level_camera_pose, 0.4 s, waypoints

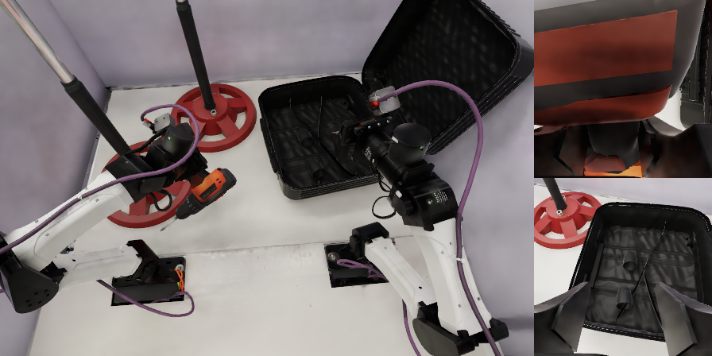R 179 539 425, -35 21 91, 93 1 36, 71. L -209 673 427, 3 65 76, 91 -33 25, 45. Camera 870, -2 87 49, 100 2 0
R545635356465521591593501536071 L448668357503565576591467525045

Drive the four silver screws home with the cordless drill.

R545635356465520592594501535071 L459690354504592540599490513000
